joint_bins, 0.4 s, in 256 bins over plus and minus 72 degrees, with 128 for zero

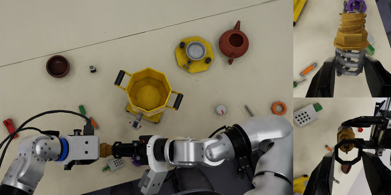R joints -58 -43 72 -44 -38 21 43, 183 82 118, 21 79 -57, 9 57 82, 34. L joints -46 87 -53 -16 -32 3 -65, 200 148 73, -11 -56 -82, -98 20 -1, 33. Camera 139 34 833, 21 -5 -98, -22 -97 0

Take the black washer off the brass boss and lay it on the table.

117 108 128 132 140 96 129 0 128 128 128 128 128 128 128 0
